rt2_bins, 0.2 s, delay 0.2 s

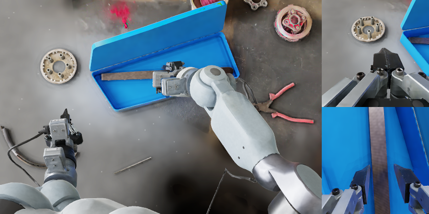R 458 162 27, 17 47 -87, 84 39 38, 34. L 236 352 141, 71 39 -59, 48 -88 0, 0. Camera 127 33 1430, 17 7 -98, 38 -92 0

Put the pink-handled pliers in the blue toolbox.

0 127 125 139 127 128 128 68 128 128 128 128 128 128 255
